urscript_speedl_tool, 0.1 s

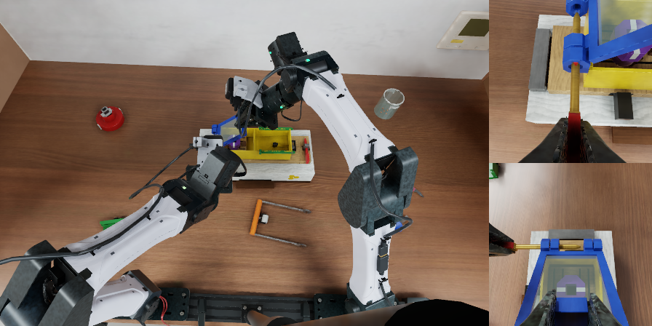R 5 623 430, -69 73 0, 0 0 100, 19. L -62 703 345, 2 70 71, 100 -2 0, 7. Camera 836, 2 89 45, 100 -2 0

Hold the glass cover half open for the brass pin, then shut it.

speedl(in_tool([0.000, 0.000, 0.000, 0.00, 0.00, 0.00]), a=5) # right
rq_move(211) # right
speedl(in_tool([0.008, 0.000, 0.009, 0.00, 0.00, 0.00]), a=5) # left
rq_move(255) # left
